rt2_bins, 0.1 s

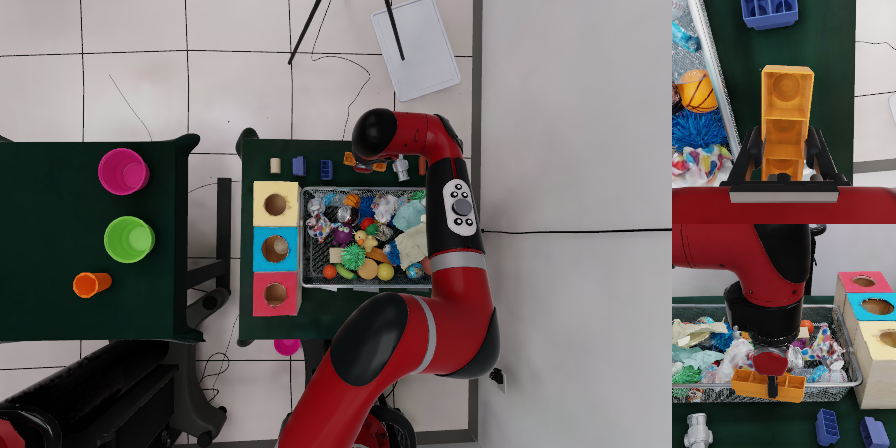R 819 -45 155, -2 1 -100, 99 -16 -2, 28. Camera 628 50 1036, 1 -2 -100, -2 -100 2

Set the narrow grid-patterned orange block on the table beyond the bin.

0 129 127 112 127 127 137 255
